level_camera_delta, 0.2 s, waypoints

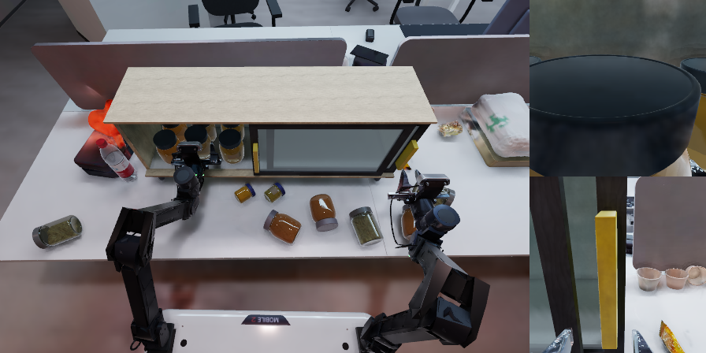R 439 679 424, 1 -1 100, 100 0 -1, 37. L -243 715 577, 1 -5 100, 100 -1 -1, 86. Camera 891, -1 85 52, 100 1 0

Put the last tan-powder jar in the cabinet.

R500500500500500500499 L500520501498500500494
